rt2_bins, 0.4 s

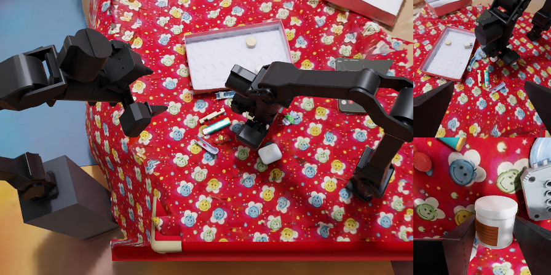R 159 -158 31, 2 0 -100, 83 -55 2, 37. L 131 87 285, 27 -70 -66, -93 -38 2, 86. Camera -217 -28 934, 35 2 -94, 0 -100 -2

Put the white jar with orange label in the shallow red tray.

0 166 127 184 131 131 110 255 128 128 128 128 128 128 0
